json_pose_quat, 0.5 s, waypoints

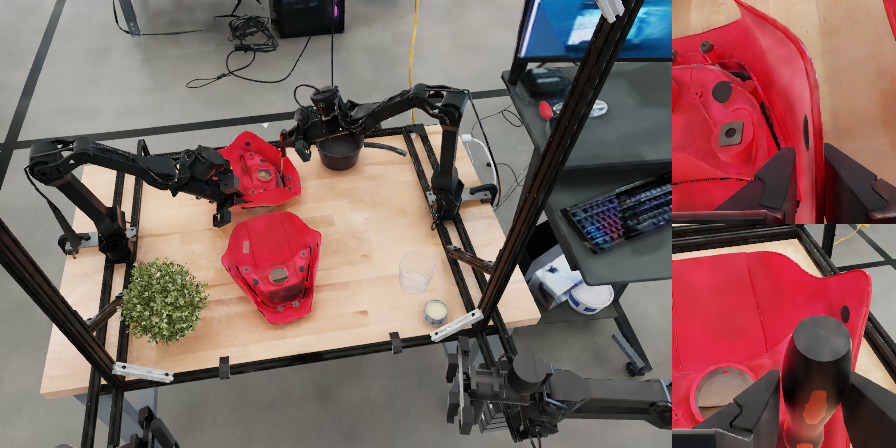R 213 -26 171, 27 86 -44, 96 -29 2, 23. L 65 110 105, 18 -69 -70, -95 7 -30, 7. Camera -888 5 1172, 61 -10 -79, -16 -99 0
{"right": {"position": [0.213, -0.026, 0.171], "rotation": [0.310, -0.677, -0.511, -0.430], "gripper": 0.023}, "left": {"position": [0.065, 0.110, 0.105], "rotation": [0.165, 0.588, -0.711, 0.348], "gripper": 0.007}}

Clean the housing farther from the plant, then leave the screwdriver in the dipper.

{"right": {"position": [0.187, -0.014, 0.170], "rotation": [0.279, -0.707, -0.525, -0.384], "gripper": 0.000}, "left": {"rotation": [0.164, 0.588, -0.712, 0.348], "gripper": 0.000}}
